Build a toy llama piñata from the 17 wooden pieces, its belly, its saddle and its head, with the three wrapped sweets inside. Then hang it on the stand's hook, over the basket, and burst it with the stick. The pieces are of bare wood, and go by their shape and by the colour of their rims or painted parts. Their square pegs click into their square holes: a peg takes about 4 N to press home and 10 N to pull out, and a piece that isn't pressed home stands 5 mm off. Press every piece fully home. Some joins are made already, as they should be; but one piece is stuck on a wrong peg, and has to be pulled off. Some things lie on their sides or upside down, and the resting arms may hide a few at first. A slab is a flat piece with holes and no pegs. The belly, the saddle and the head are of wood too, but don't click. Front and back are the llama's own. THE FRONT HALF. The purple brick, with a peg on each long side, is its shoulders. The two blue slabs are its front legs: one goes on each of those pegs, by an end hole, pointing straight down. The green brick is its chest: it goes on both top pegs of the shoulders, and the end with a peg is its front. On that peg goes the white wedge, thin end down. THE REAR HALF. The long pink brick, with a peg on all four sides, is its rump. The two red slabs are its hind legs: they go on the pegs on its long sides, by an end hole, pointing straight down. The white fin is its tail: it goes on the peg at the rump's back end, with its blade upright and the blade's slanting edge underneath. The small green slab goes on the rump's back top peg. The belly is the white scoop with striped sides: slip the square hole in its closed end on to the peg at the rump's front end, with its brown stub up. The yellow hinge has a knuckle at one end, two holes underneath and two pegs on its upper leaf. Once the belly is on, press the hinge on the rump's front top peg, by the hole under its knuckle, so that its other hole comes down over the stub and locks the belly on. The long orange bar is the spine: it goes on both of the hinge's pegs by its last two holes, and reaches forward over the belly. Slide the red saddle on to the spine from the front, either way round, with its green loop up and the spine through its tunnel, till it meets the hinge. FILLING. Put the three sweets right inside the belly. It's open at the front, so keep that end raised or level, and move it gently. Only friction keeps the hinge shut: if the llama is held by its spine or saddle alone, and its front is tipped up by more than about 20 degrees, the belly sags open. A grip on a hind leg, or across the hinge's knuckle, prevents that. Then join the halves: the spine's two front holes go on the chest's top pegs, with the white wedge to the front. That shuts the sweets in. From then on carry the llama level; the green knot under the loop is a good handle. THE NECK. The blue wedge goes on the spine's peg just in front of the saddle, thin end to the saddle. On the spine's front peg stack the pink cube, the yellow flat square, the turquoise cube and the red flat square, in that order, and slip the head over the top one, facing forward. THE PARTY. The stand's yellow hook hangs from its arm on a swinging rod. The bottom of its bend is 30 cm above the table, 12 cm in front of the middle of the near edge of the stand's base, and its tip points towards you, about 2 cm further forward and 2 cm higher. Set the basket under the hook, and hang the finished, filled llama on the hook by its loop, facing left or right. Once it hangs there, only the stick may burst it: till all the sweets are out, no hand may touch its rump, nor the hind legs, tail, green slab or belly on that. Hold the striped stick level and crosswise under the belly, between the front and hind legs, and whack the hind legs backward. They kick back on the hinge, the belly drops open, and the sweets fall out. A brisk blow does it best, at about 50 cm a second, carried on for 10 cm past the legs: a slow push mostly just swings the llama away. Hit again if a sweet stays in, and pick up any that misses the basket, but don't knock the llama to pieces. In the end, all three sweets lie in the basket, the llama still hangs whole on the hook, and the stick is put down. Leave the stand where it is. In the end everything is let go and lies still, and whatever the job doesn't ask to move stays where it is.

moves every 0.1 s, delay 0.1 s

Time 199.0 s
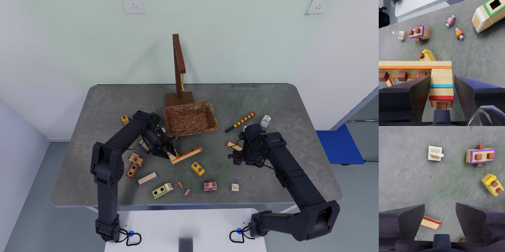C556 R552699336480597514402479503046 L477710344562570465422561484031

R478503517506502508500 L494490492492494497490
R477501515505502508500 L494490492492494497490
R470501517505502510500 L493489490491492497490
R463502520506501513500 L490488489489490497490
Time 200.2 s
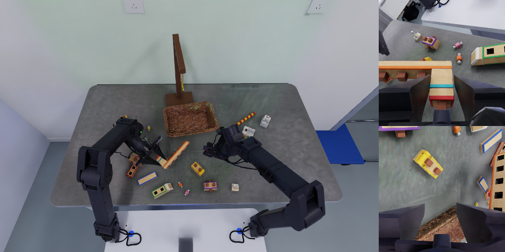C556 R519702346444579525419442500046 L468706335576554465437553443031

R461493502502497516500 L493488489488489496490
R464492501502497514500 L494488490489489496490
R464491498501496514500 L494488491488489496490
R463491495501496515500 L494489491488489496490
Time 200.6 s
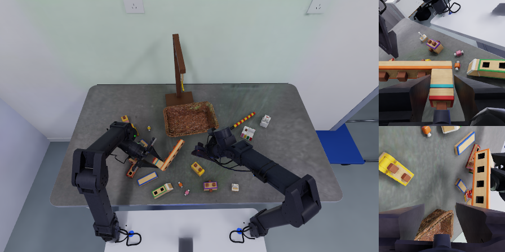C556 R506701345430568523430429497046 L465704332582547468446546429031

R467492494500496514500 L494489491489490496490
R467490491500495514500 L495488491488490496490
R466489488500494515500 L494488491487489495490
R470490489500494513500 L495489492489490495490
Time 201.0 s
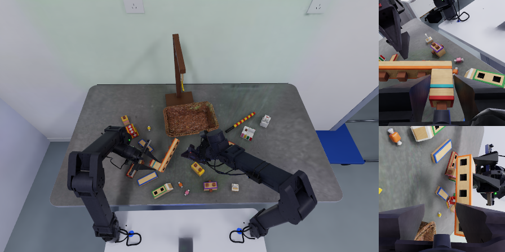C556 R494699341419555517443418495046 L462703329588540473457537418031

R472489486499493513500 L495489492489489495490
R473488484499493513500 L496488492489489495490
R475489483499493512500 L496489493489490496490
R484492492500495508500 L498491495493494497490
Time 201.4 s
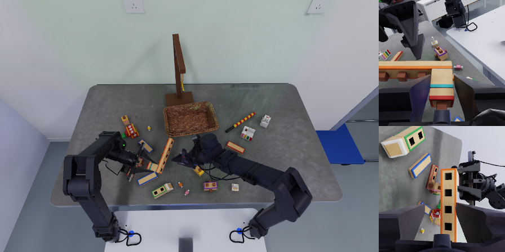C556 R483697334410543507457410494046 L460701326592533479470528409031

R489493493500496506500 L499491496493495497490
R490494491500496506500 L498491496494494497490
R489493490500496506500 L498491495494494497490
R490495492500496505500 L499492496494495497490
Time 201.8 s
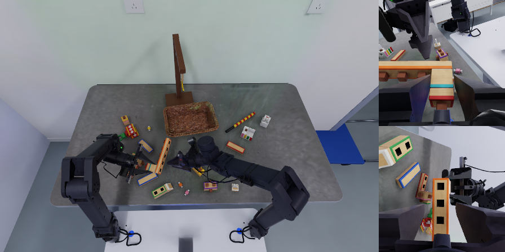C556 R479695330407536502464407494046 L459700325594530483476522406031

R492495495500497504500 L500492497495496497490
R494496495500497504500 L499492497495496497490
R494496495501498504500 L499493497496496497490
R494496495501498504500 L499493497496496497490
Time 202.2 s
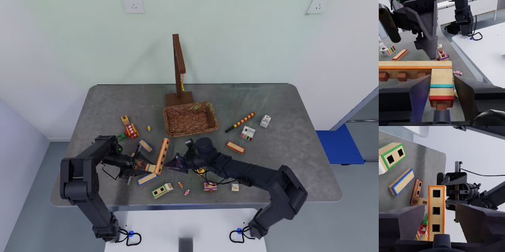C556 R477694328406533498467406494046 L459700324595528485479518404031

R494496495501497504500 L500492497496496498490
R496497497501498503500 L500492497497497498490
R498498500 L500493498498498498490
R498498501 L500494499
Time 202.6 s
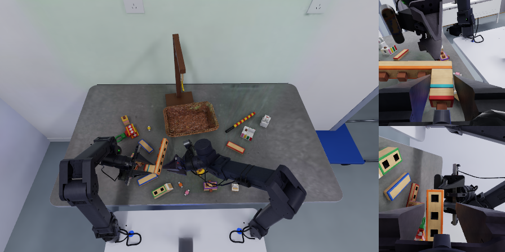C556 R475694326405530495470405494046 L458699324596526487482516403031

R498498501 L501494498
R499498501 L501494498
R499498501 L501494499
R499498502 L501494499
R499498502 L501494499
R499498502 L501494498
R499498501 L501494499
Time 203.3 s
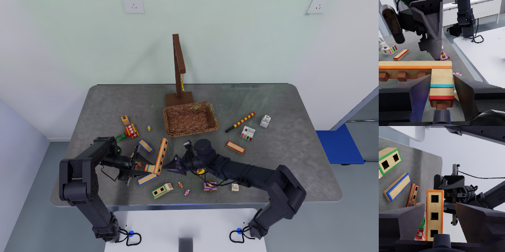C556 R475694326405530495470405494046 L458699324596526487482516403031

R499498501 L501496499
R499498501 L501496498
L500496498
L500496498
L501496499
L501496499
L500496499
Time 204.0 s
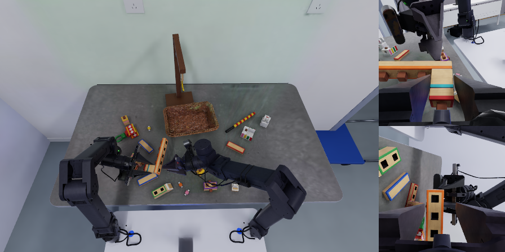C556 R475693326405529495471405494046 L458699324596525487483515403031

L501496499
L501496499
L500496499
R494507501499501501500 L500496499
R489512501498502501500 L501496499
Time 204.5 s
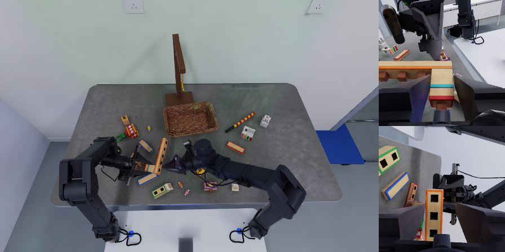C556 R474693326404529496472404493046 L458699324596525487483515403031

R489513502498503501500 L501496499
R494506502498503501500 L501497499
R494503502 L500497499
R492503501 L500496499
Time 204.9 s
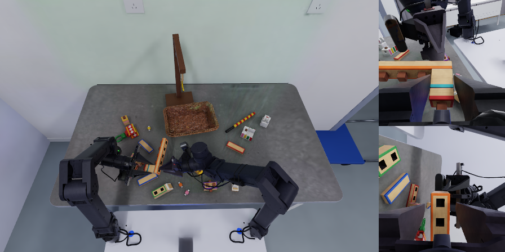C556 R471697326404528497473404495046 L458699324596525487483515403031

R491503501 L501496499
R492501502 L501496499
R493501502 L500496499
R495501502 L500496499
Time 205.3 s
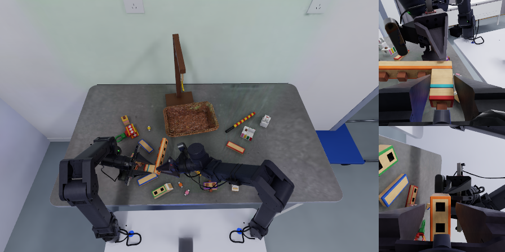C556 R468698326404528497473404496046 L458699324596525487483515403031

R495501501 L501496499
R495501501 L501496499
R497501502500501500460 L500496499
R499500502500501500460 L500497499
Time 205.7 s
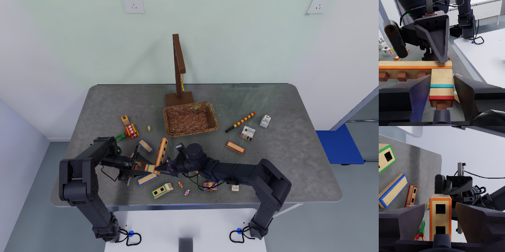C556 R466699326404528497472404496039 L458699324596525487483515403031

R500499501500500500469 L501497499
R500499501500500500470 L501497499
R500499501500500500470 L501497498
R499499501500500500470 L501497498
L501497499
L501497498
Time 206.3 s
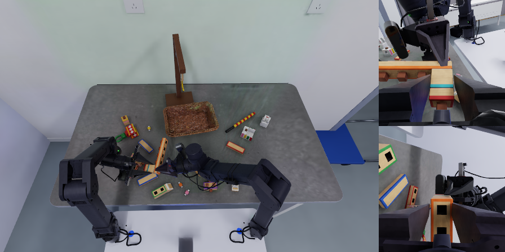C556 R466699326404528497472404496031 L458698324596525487483515403031

L501497498
L501497498
L501497498
L501497498
L501497498
L501498498
L501498499
L501498499
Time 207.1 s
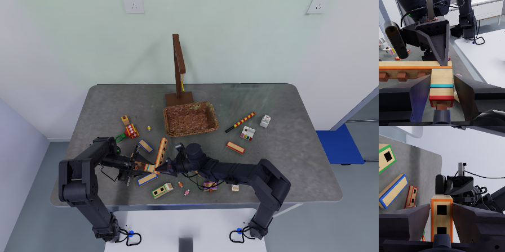C556 R466699326404528496472404496031 L458698324596525488484516403031

L501498499
L501498499
L501498499
L501498499
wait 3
R503500500 L497500501500499500490
R505499500 L495502502
R506500500 L493503503501499501490
R506501500499500500490 L491506504
R507502500 L489508505502499504490
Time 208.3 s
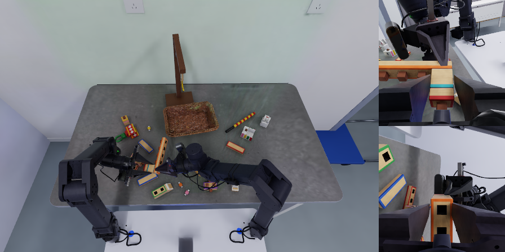C556 R466698326404527497473404495031 L458697324596524488484515402031

R508503500 L488510505503499505490
R508502500 L487511505503499505490
R508503499 L487511505503499505490
R508503499497499499490 L487511504503499505490
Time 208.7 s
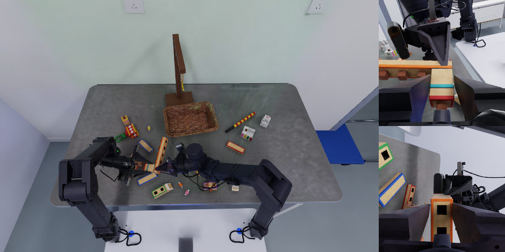C556 R466698326404527498474404495031 L458697324597523489485516402031

R508503499497499499490 L487511504503500505490
R508503499497499499490 L487511504503500505490
R508504499497499499490 L488511504503500506490
R508504499497499499490 L488511504503499506490
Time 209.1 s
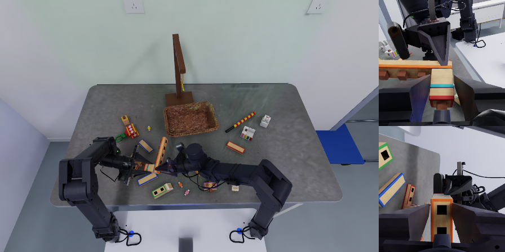C556 R466698326404527498474404495031 L458697324597522489485516402031

R508503499497499499490 L487511504503499506490
R508504499497499499490 L488512505503500505490
R508504499497499498490 L488512505503500505490
R508504499497499499490 L488511504503500505490
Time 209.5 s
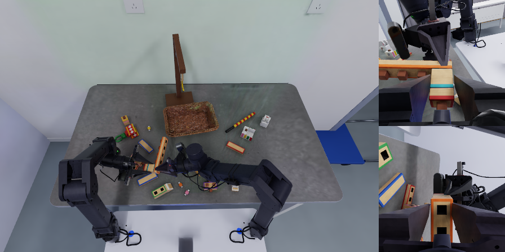C556 R466697326404526498474404495031 L458697324597523489485515402031

R508504499497499499490 L488511504503500506490
R507504499497498499490 L488512504503500506490
R508504499497498499490 L487512504503500506490
R508504498497499499490 L487512504503500506490
R508504498497499499490 L488512504503500506490
R508504499497499499490 L488512504503500506490
R508504499497498499490 L488512504503500506490
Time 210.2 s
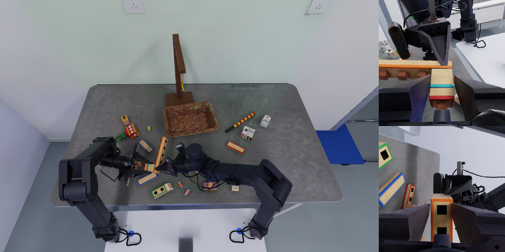C556 R466697326404526498474404495031 L458697324597522489485515402031

R508504499497498499490 L488512504503500506490
R508504498497498499490 L487512504503500506490
R506504498498499499490 L490510503503500505490
R505504499 L493508501502501504490
R504504499 L494507501502501504490
R506504499 L491509502502500505490
R507504499498499499490 L489511503503500505490
R507504499497499498490 L489511503503500505490
R508504499497498498490 L488512504503500505490
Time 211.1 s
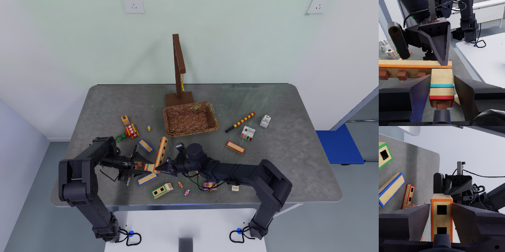C556 R466697326403526498474404495031 L458697324597523489485515402031

R508504499497498499490 L486513505503500506490
R508504498497498499490 L487513505503500506490
R508504498497499499490 L487513504503500506490
R508504498497498499490 L487513504503500506490
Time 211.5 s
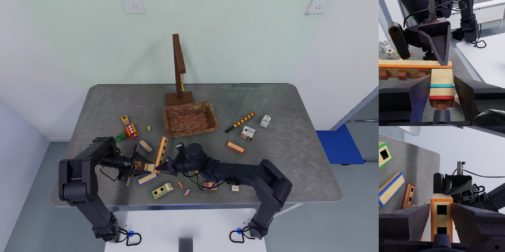C556 R466697326404526498474404495031 L458697324597522489485515402031

R508504498497498499490 L487513504503500506490
R508504498497498499490 L487513504503500506490
R508504498497498499490 L487513504503500506490
R508504498497498499490 L487513504503500506490
R508504498497498499490 L487513504503500506490
R508504498497498499490 L487513504503500506490
R508504498497498499490 L487513504503500506490
R508504498497498499490 L487513504503500506490
R508504498497498499490 L487513504503500506490
R508504498497498499490 L487513504503500506490
R508504498497498499490 L487513504503500506490
R508504498497498499490 L487513504503500506490
R507504498498499499490 L490511502503500505490
R505505498 L493509501502501505490
R505505499 L494508501502501504490
R506504499 L491510503502501505490
R507504499497499499490 L488511504503500506490
R508504498497499499490 L488511504503500506490
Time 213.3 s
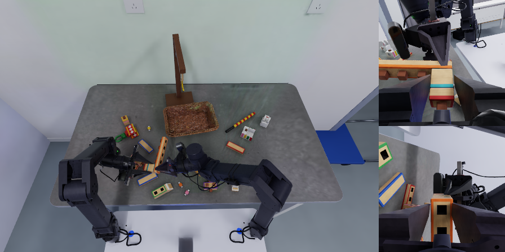C556 R466697326404526498474404495031 L458697324597522489485515402031

R508504498497498499490 L487513504503500506490
R509504498497498499490 L485514505504500506490
R509504498497498499490 L485514505504500507490
R509504498497498499490 L486514505504500507490
R509504498497498499490 L485514505504500507490
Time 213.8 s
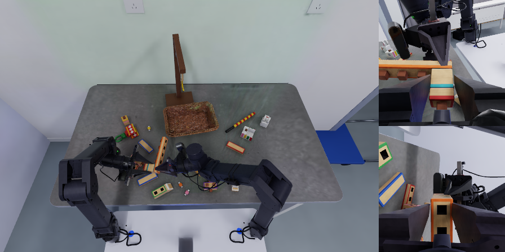C556 R466697326404526498474404495031 L458697324597522489485515402031

R509504498497498499490 L485514505504500507490
R509504498497498499490 L485514505504500507490
R509504498497498499490 L486514505504500507490
R509504498497498499490 L486514505504500507490
R509504498497498499490 L485514505504500507490
R509504498497498499490 L485513505504500507490
R509504498497498499490 L485514505504500507490
R509504498497498499490 L486514505504500507490
R509504498497498499490 L486514505504500507490
R509504498497498499490 L485514505504499507490
R509504498497498499490 L485514505504500507490
R509504498497498499490 L486514505504500507490
R509504498497498499490 L486514505504500506490
R509504498497498499490 L485514505504500506490
R507504498497498498490 L489511503503500506490
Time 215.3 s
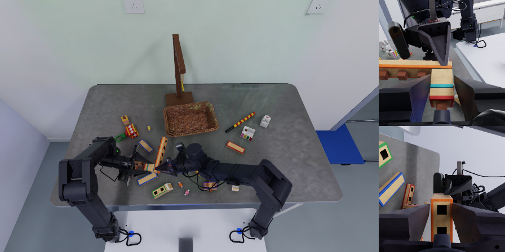C556 R466697326404526498474404495031 L458697324597522489485516402031

R505504498497498498490 L492509501502501505490
R505505498498499499490 L493508501502501504490
R507505498 L491510502502501505490
R508504498497499499490 L488512504503500506490
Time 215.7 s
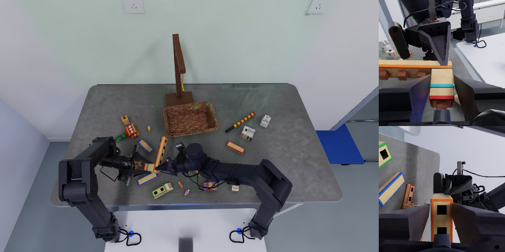C556 R466697326404526498474404495031 L458697324597522489486516402031

R508504498497498498490 L487513504503500506490
R509504498497498498490 L485514505503500506490
R509504498497498499490 L484515506504499507490
R509505498497498499490 L484515505504500507490
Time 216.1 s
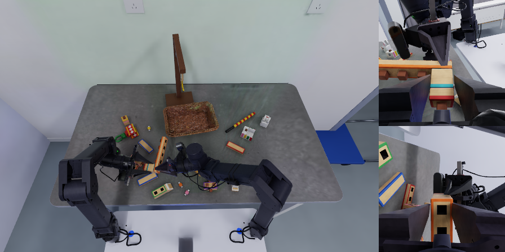C556 R466697326404526498474404495031 L458697324597522489486515402031

R509504498497498499490 L484515505504500507490
R509504497497498499490 L484515505504500507490
R509504498497498499490 L484515505504500508490
R509504498497498499490 L484515505504500508490
R509504497497498499490 L484515505504500508490
R509504497497498499490 L484515505504500507490
R509504498497498499490 L484515505504500507490
R509504498496498499490 L484515505504500508490
R509504497496498499490 L484515505504500508490
R509504497496498499490 L484515505504500508490
R509504497497498499490 L484515505504500507490
R509505497497498499490 L484515505504500507490
R509504497497498499490 L484515505504500508490
R509504498497497499490 L484515505504500508490
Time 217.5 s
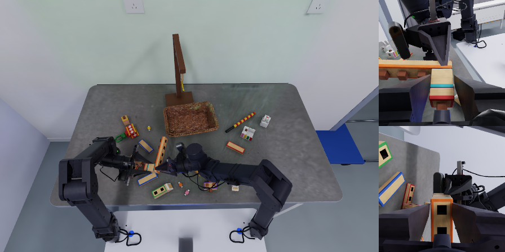C556 R466697326404526499474404495031 L458697324597522489486515402031

R500500500500500500490 L500500500500500500490
hold
L498501501
L498501501
L498501501
L498501501
L498501501
L499501501
L499501501
L499501501
L498501501
L498502501
L499501501
L499501501
L498501502
L498502501
L499502501
L498502501
L498502501
L498502501
L498502501
L498502501
L499501501
L499501501
R503503500499499499490 L495506502501500503490
R504505499498499498490 L493510502502500505490
R505506498497498498490 L491512502502501506490
R506505498497498498490 L489513503503501506490
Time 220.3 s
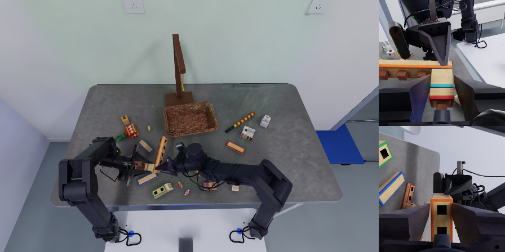C556 R466697326404526498474404494031 L458697324597522490486516402031

R507504497496498499490 L486514504503500507490
R508504497496498499490 L485515504504500508490
R509504497496498499490 L483516505504500508490
R501499494498497500490 L493508502503501504490
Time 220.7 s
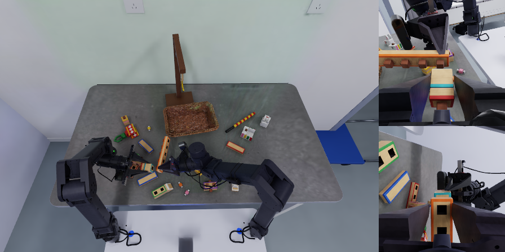C556 R469699328404528499472404497031 L454700326596527493488517402031

R497496492499496502490 L498505500502502503490
R496496493500497502490 L500504499502502502490
R496497494 L501503499501502502490
R496497495 L501502498501502502490
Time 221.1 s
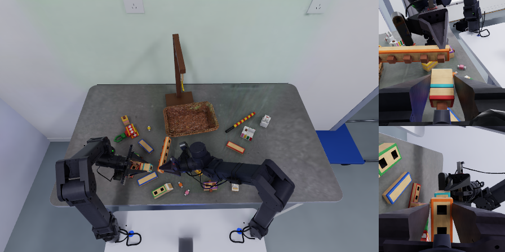C556 R470699328404528498472404498031 L453701326596529493488518402031

R496497495 L501502498
R496496495 L501502498501502502490
R496496495 L501503498
R496497495 L501503498
R496497495 L501502498
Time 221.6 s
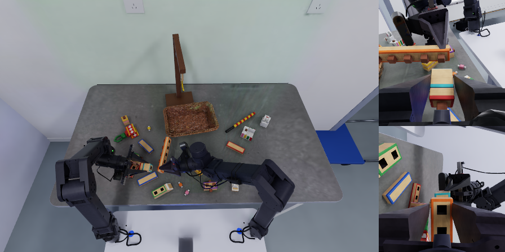C556 R470699327404528498472404498031 L453701327595529493488518402031

R496497495 L501502498
R496496495 L501502498
R496497495 L501502498
R496497495 L501502498
R496497495 L501502499
R497497495
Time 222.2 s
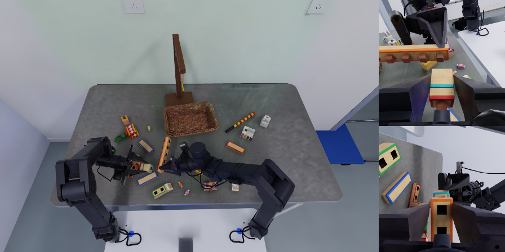C556 R470699327404528498472404498031 L453701326595530492486518403031

R497497495
R497498495
R497498495
R497497496
R497497496
R497497495
R497498495
R497498496
R497497496
R497497496
R497498495
R497498495
R497497496
R497497496
R497498495
R497497496
R497497496
R497498496
R497498496
R497497496
R497497496
R497497496
R497498496
R497498495
R497498496
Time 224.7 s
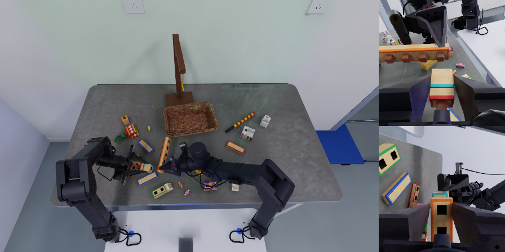C556 R470699327404528497472404498031 L453701326595531492486518403031

R497498497
R498498498
R498498498
R498498497
R498498498
R498498498
R498498498
R498498498
R498498498
R498498498
R498499498
hold
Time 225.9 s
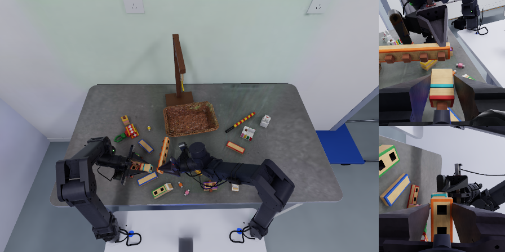C556 R469699327404527496473404498031 L453701326595531492486518403031

hold
hold
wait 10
L498502504503502503490
L496505508505505506490
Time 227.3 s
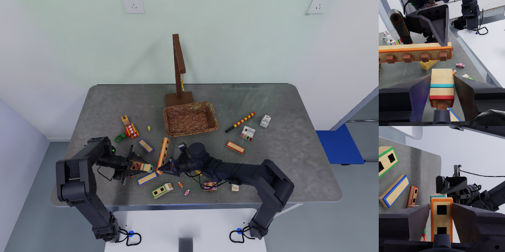C556 R469699326404527496473404498031 L453701326595531492485519403031

L493508513508508509490
L491511515510509511490
L490512517512510512490
L489512519512510513490
